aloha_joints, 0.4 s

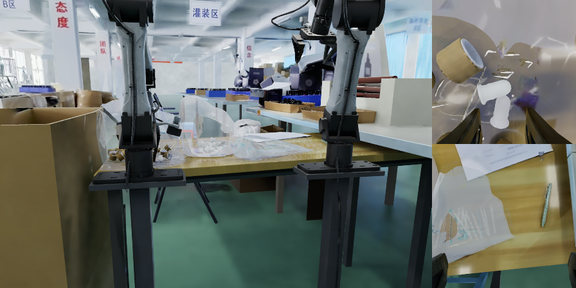R joints -13 77 97 -83 -6 -12, 275 -294 310, 48 0 -88, 2 -100 1, 98. L joints 1 86 41 -47 8 90, 209 232 13, -4 -13 -99, -100 -1 4, 37. Camera -692 178 220, 97 -15 -19, -15 -99 0
[0.022, 1.509, 0.715, -0.815, 0.131, 1.579, 0.38, -0.222, 1.335, 1.701, -1.452, -0.104, -0.213, 1.00]

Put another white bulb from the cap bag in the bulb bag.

[0.007, 1.516, 0.704, -0.776, 0.135, 1.582, 0.34, -0.222, 1.335, 1.701, -1.452, -0.104, -0.213, 1.00]
